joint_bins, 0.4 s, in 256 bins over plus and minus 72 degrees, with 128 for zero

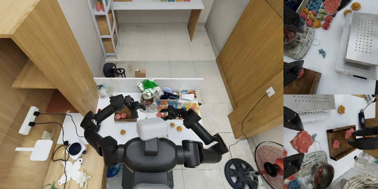R joints -12 -53 22 -129 -18 41 50, 399 -102 175, 23 71 -67, 97 -21 11, 53. L joints -57 48 -59 -109 -20 -21 -78, 421 71 201, 9 -35 -93, -23 90 -36, 65. Camera -144 30 1395, 53 3 -85, 2 -100 -2

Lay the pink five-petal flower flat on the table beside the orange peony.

205 141 77 137 123 76 110 95 137 136 130 134 122 147 118 181
